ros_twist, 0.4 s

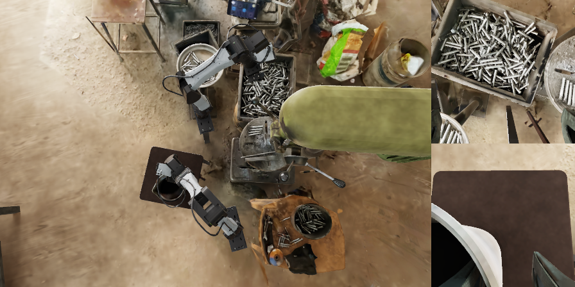R -252 53 317, -49 23 -84, 42 91 0, 41. L 273 357 641, 45 1 -89, 1 -100 0, 98. Camera -40 -110 1666, 5 18 -98, 96 -26 0

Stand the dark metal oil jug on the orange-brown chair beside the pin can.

right_twist: {linear: {x: -0.005, y: -0.002, z: 0.000}, angular: {x: 0.00, y: 0.00, z: 0.00}}
right_gripper: {position: 0.040}
left_twist: {linear: {x: 0.000, y: 0.000, z: 0.000}, angular: {x: 0.00, y: 0.00, z: 0.00}}
left_gripper: {position: 0.098}
